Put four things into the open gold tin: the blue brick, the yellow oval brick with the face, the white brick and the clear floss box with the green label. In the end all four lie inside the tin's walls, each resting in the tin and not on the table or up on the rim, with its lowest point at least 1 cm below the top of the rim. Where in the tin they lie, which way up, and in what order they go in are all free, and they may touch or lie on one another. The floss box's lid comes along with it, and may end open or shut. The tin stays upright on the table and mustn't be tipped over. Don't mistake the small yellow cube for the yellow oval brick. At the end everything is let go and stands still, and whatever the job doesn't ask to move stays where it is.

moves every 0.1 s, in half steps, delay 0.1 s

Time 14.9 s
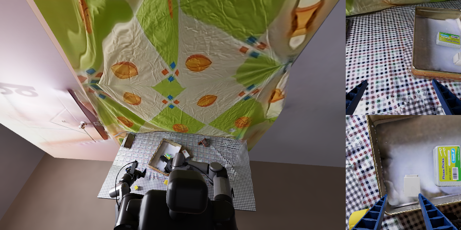C551 R487816357468593521556501583052e567732318 L432805357528559576594498467101e430761242

R509474464505494507507
R504496485
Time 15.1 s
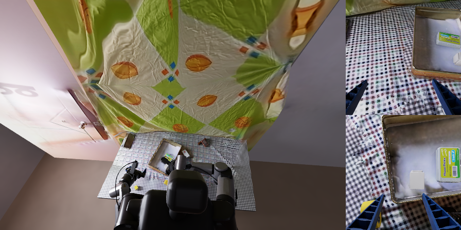C551 R488811352464591522554501584062e573731318 L432805357528559576594498467101e430761242

R502502498
hold
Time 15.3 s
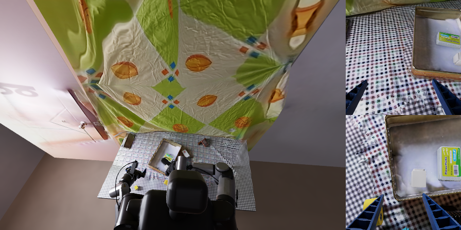C551 R489811351464590522553501585062e574731317 L432805357528559576594498467101e430761242

hold
R505506491500498502500e509504495
R514518472505494503500e530516480
R522528442509490509500e553528460
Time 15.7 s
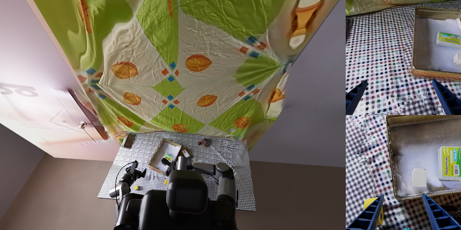C551 R490812350462589524551499586062e577732315 L432805357528559576594498467101e430761242

R522526412508488515500e567534444
R520518396506488515500e570532438
